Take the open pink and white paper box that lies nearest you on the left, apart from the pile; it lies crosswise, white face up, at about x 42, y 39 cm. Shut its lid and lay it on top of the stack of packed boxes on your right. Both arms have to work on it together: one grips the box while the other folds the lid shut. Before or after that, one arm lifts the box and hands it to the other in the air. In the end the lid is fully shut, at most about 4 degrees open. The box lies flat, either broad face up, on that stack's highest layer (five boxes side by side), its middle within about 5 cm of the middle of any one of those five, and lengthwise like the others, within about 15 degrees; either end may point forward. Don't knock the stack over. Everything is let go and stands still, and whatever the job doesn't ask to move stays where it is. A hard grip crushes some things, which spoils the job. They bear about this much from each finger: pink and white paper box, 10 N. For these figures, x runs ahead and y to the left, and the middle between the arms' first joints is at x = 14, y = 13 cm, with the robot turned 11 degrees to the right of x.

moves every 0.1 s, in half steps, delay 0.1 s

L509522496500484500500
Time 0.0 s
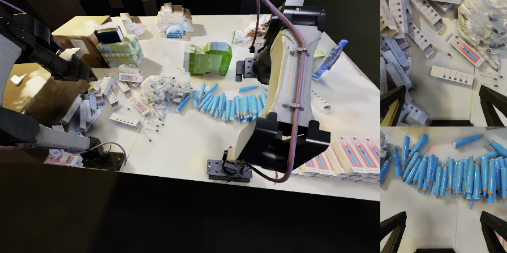C558 R555586355504587549600500491090 L379592373505590543600499491090

L519546492501470502500
L525562487501456502500
L522556490507446503500
L515548497512438504495
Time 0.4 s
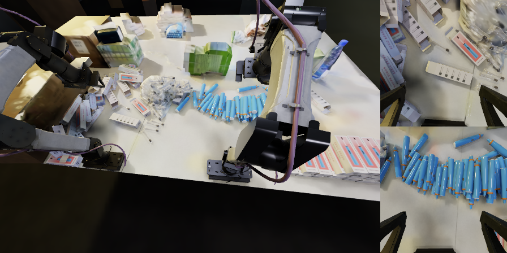C558 R555586355504587549600500491090 L383600371502592539600499497090

L512550499512436504495
L512552499514434503495
L509552499514432503500
L509552496515432504500
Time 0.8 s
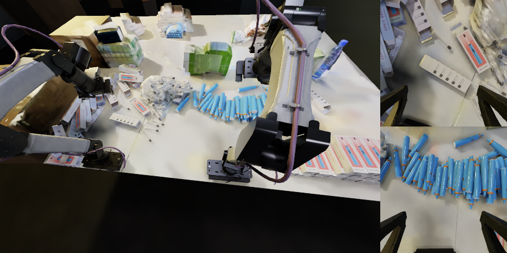C558 R555586355504587549600500491090 L388612368489592538597502524084

L509550496515432504500
L509554496512432504500
L509562496509432506500
L509564492509432506495
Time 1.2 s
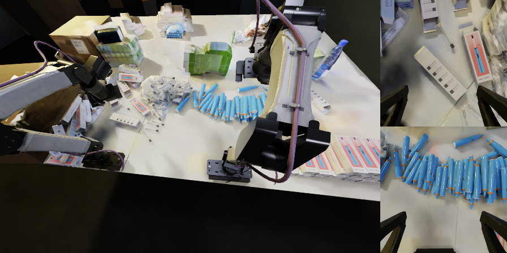C558 R555586355504587549600500491090 L393622366477590536587503549084

L509564489509434506495
L508562487509434506495
L510562486510434508500
L510560486508438509500
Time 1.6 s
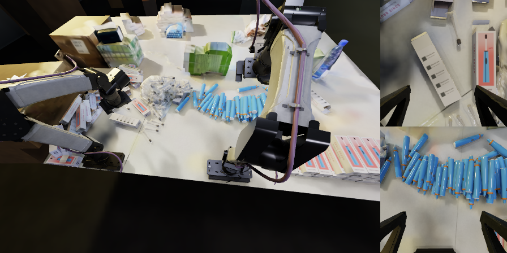C558 R555586355504587549600500491090 L397633365467590529570503571078

L506552484508446509500
L500542486507452507500
L492522488507466507500
L491518487504472509500
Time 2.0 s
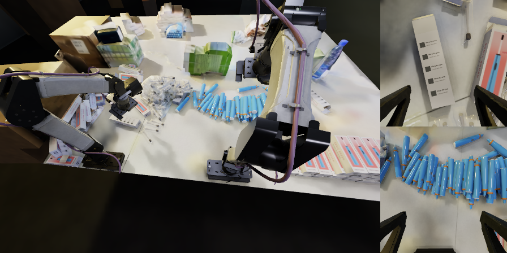C558 R555586355504587549600500491090 L401642363460589522552502586077

L491516487502476511500
L493520486500480510500
L491516487500482510500
L492512488500484510500
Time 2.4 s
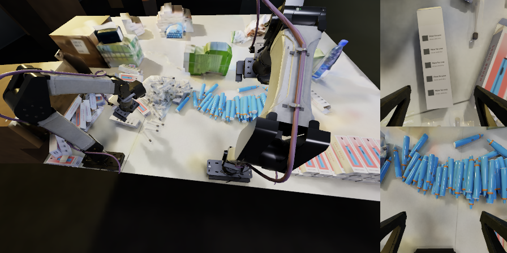C558 R555586355504587549600500491090 L402645362458589519543501590077

L494512487500484510500
L494514487497484509500
L493508490498488508500
L492502491498492508500
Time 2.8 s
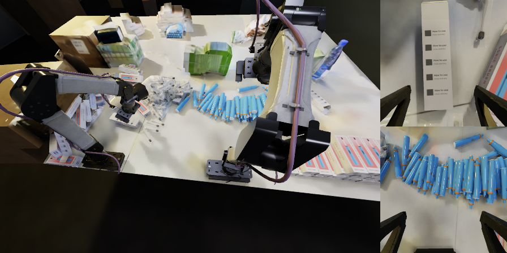C558 R555586355504587549600500491090 L403648361455588517536500593077

L493496493498494508500
L493494493497496507500
L490494492496498508500
L490494492496498508500
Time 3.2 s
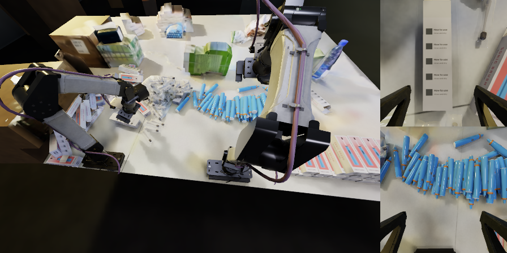C558 R555586355504587549600500491090 L403649361455588516533499594077

L490494492496500508500
L490496492496500508500
L491496494497500507500
L495496496
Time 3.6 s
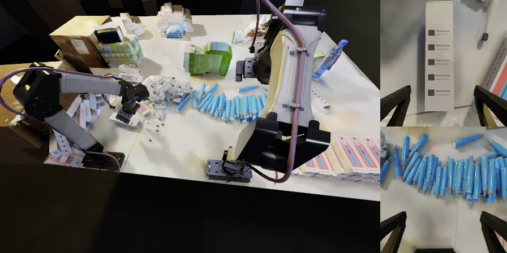C558 R555586355504587549600500491090 L402648361453587515533501595077

hold
hold
hold
hold
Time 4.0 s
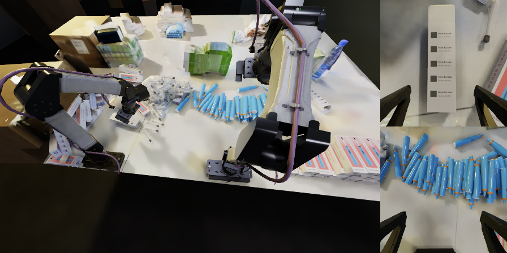C558 R555586355504587549600500491090 L402648360452586514532502595077

L499526498
L499544496
L498552494
L497552495
L498546501
L498542504
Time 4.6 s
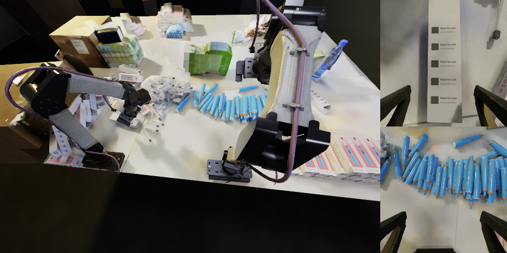C558 R555586355504587549600500491090 L401654359451586513533504594077

L498532504
L497528502
L497526502
L493528500
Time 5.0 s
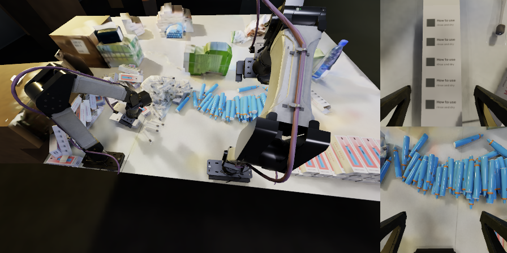C558 R555586355504587549600500491090 L402658360452586515533502595077

L492530498
L490528500
L490526500
L490520500
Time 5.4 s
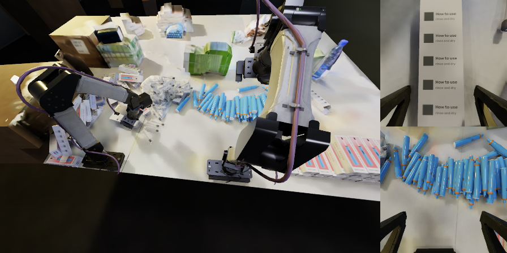C558 R555586355504587549600500491090 L402661360452586515533502595077

L490514500
L489510498
L491510497
L489510495
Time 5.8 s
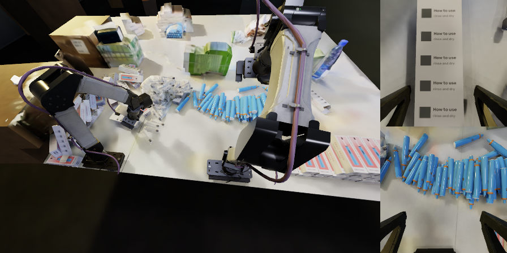C558 R555586355504587549600500491090 L402662360452587515532501595077

L489510495
L491508497
L494504499
hold
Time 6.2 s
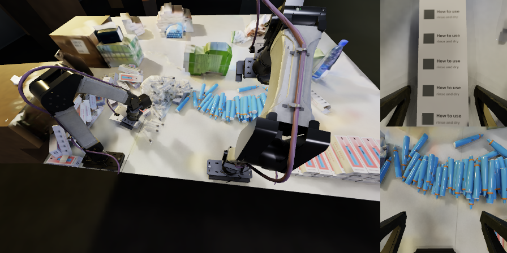C558 R555586355504587549600500491090 L400663360452586515533502595077

hold
hold
hold
L500500500500500500495
L500500500500500500495
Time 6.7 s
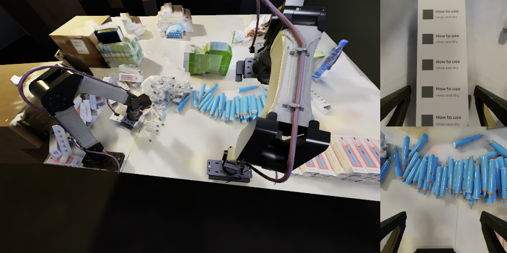C558 R555586355504587549600500491090 L400663360452587515533502594076

L500500500500500500495
L500500500500500500495
L500500500500500500495
L500500500500500500495
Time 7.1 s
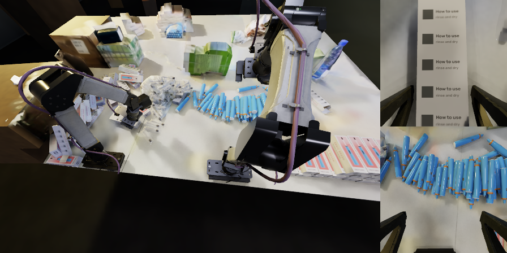C558 R555586355504587549600500491090 L400663360452587515533502594069

L500500500500500500495
L500500500500500500495
L500500500500500500495
L500500500500500500495
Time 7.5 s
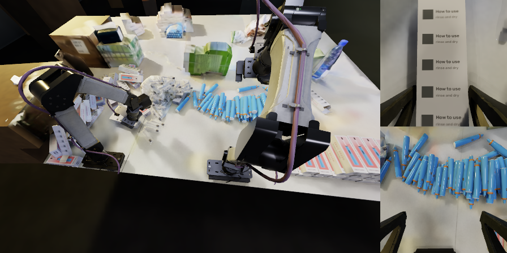C558 R555586355504587549600500491090 L400663360452587515533502594062

L500500500500500500495
L500500500500500500495
L500500500500500500495
L500500500500500500495
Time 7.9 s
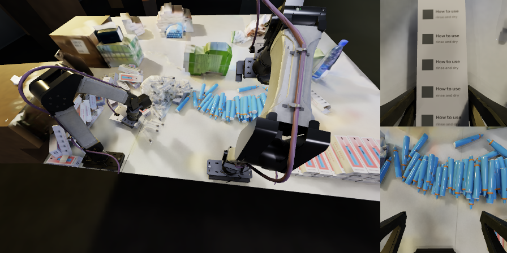C558 R555586355504587549600500491090 L400663360452587515533502594055

L500500500500500500495
L500500500500500500495
L500500500500500500495
L500500500500500500495
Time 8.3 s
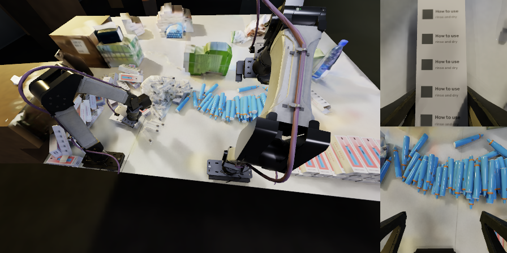C558 R555586355504587549600500491090 L400663360452587515533502594049

L500500500500500500495
L500500500500500500495
L500500500500500500509
hold
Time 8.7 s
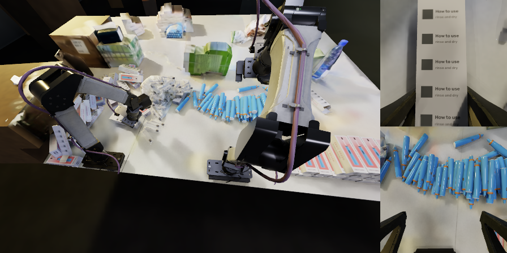C558 R555586355504587549600500491090 L400663360452587515533502594049

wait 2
R492504498500494500500 L502470499
R484506499501488502500 L502440499500502500500
R477508499501482502500 L504412499500504500500
R477504499503482501500 L508416504
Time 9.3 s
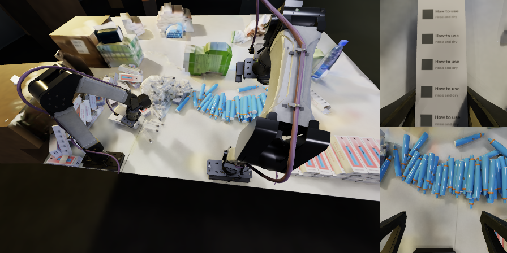C558 R555587355503588548600500492090 L400660359451586514533504594049

R473502499506478501500 L514412503502516499500
R468504500507476503500 L515410494498528501500
R467504501507474503500 L518410495498532501500
R461504503507470503500 L528402498500542500500
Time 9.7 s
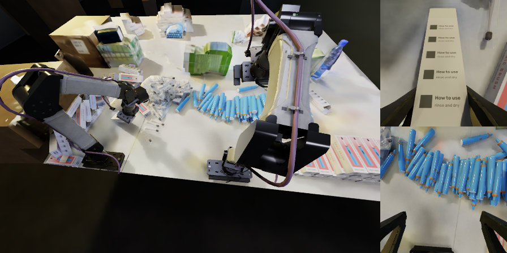C558 R552589354499588548600501500090 L401649360453587518539502592049

R456506503507466503500 L532404497501548502500
R452508504507464503500 L535416495499554503500
R451508502508462504500 L535426495501558502500
R451506502508462504495 L535438498501558502500
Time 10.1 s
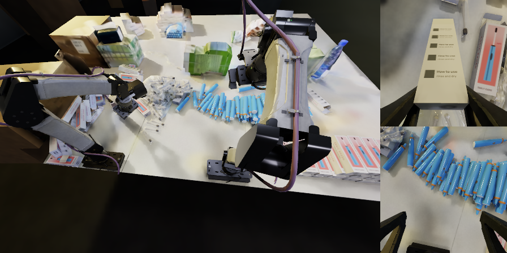C558 R547591353492588547599502514090 L406638360459587528559502581049

R451506502508460504495 L536446500500558500500
R450506501508460504500 L540452502502560499500
R450508501508460504500 L544456504503560498500
R448508499509460506500 L548462503504562495500
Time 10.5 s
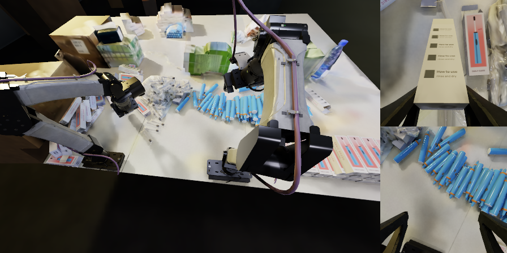C558 R541593353482587546595503531085 L410632360466587536579505561049

R448508499509460506500 L551468504505560494500
R448508499509460506500 L552474501503562493500
R447508497509460506500 L555480499503562493500
R447506497507460507500 L557482498502562492500
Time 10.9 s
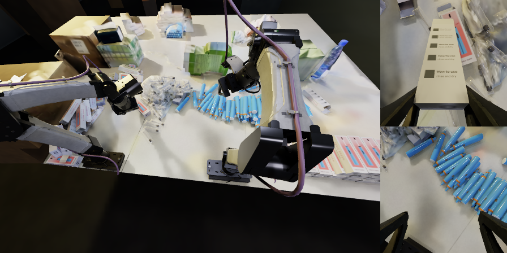C558 R535596352473586543588504547085 L414629360476587544593506537049

R449506496507460507500 L559482498502562489500
R449506496507460507495 L559482498502562489500
R449512496505460507495 L562480499504564488500
R447514497505460507500 L565478499504564488500
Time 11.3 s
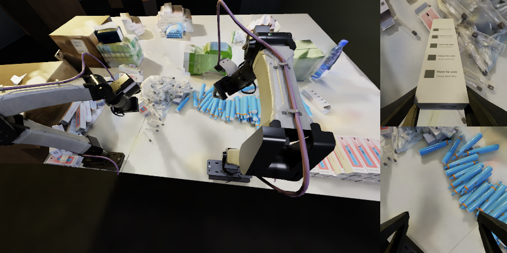C558 R529597352465585540579504562082 L419628360488588547599508510049

R447514497505462507500 L565478499504566488500
R449516496503462508500 L567476498503566486500
R449516496503462508500 L565476496504566485500
R450516498503462508500 L567474498504564485500
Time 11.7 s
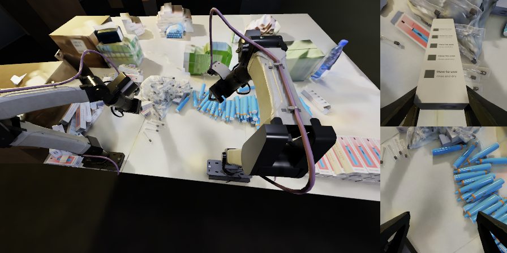C558 R523599351459584535568503573081 L424628359500589546598508485049

R449516496503460508500 L565474499504564485500
R449514496501460509500 L563472500506564484500
R449514493501462509500 L564470502506564484500
R448514492501462509500 L566468501505564482500
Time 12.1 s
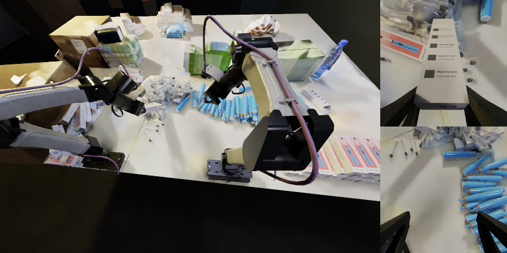C558 R517601351453584528555503584081 L430629358513590542590507457049

R450514491502462511500 L568466500505564482500
R450514491501462509495 L570464500506564481500
R450516491501462509495 L573460504506566481500
R447516490501460509500 L575456507508566480500
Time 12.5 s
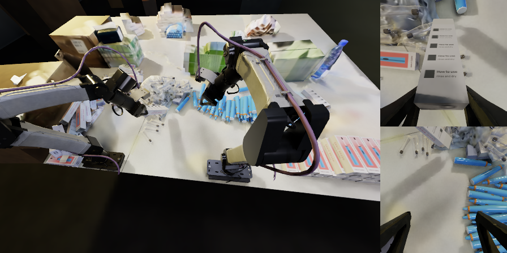C558 R510604350447583519538503593077 L435629357525591532572504431049

R449514489501462509500 L575454507508566480500
R450516488500462510500 L573456504507566478500
R452514489500462510500 L570458500505566479500
R463508492500472510500 L558460499506548481500
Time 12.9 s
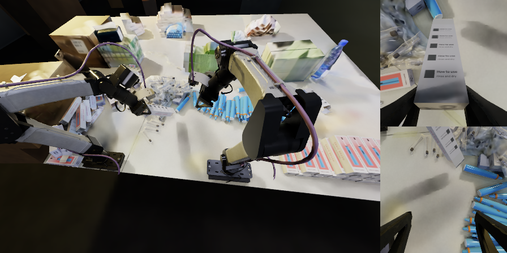C558 R505606349444582511523502597076 L441628357533591524553503415049

R464504490500474510500 L554462497505546482500
R466500492501476509500 L551462497505542482500
R464500490500474510500 L552462498503542483500
R471498493498480508500 L543464499503532483500
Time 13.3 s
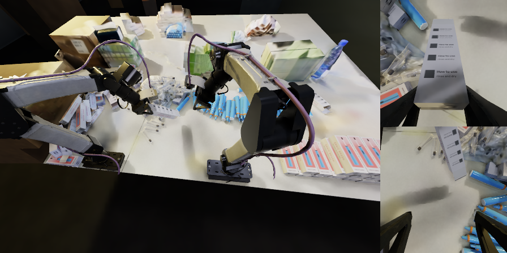C558 R500609348442581503509502600076 L446628357539591514531501405049

R475494495500482510500 L540464499502530482500
R472492495501482509500 L540464499502528482500
R469492494501482509500 L543462499502530482500
R468494493498480508500 L546464500502532482500
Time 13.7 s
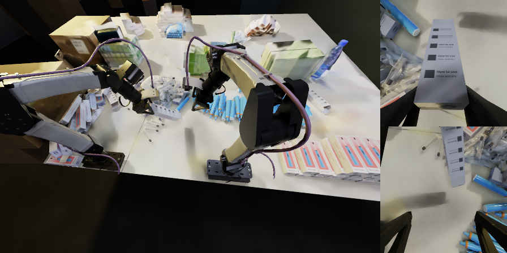C558 R498610348442581499501502600076 L448627356541591508519500402049

R474492494498484508500 L540464499502528482500
R479490495498488508500 L536466500502520482500
R484490494498492508500 L530466499503512483500
R485488496498494508500 L530466501503508483500
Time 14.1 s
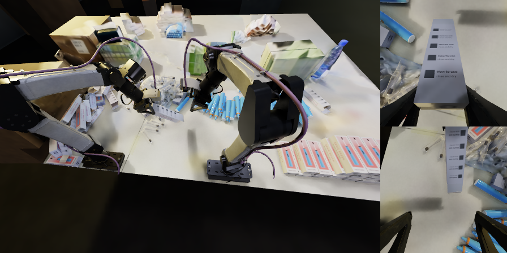C558 R496611348441581497496501600076 L450627356542591504510500400049

R485488496498496508500 L530466501503508483500
R487488495497496507500 L531466503502506482500
R488490496497496507500 L526470502501506484500
R492494496496498505500 L520480501502504489500
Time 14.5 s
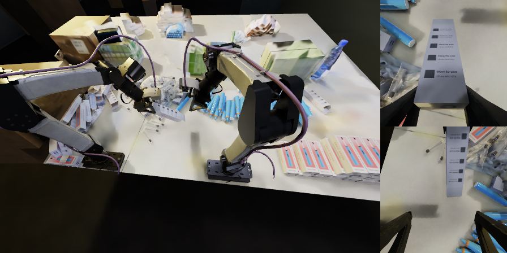C558 R495610348440580497494500600076 L452625356545589503507500400049

R497500495 L513488501502502492500
R500502493 L507492503
R501502494 L504496502
R502502496
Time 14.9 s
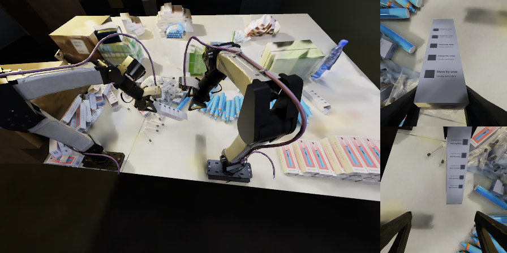C558 R494609348438578495493501600076 L454623356548588502506499400049

hold
hold
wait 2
R499530498499500513500
R496558498499500527500
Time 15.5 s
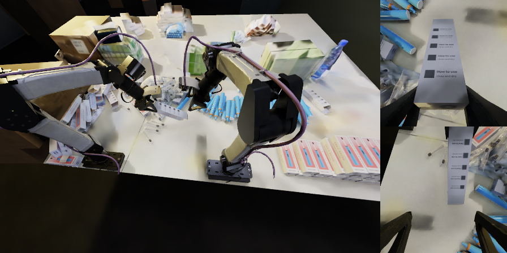C558 R494609348438578495493501600076 L454623356549587503506500400049

R495582496499500537500
R493578507506500544500
R487568516512500550500
R485570520514500553500
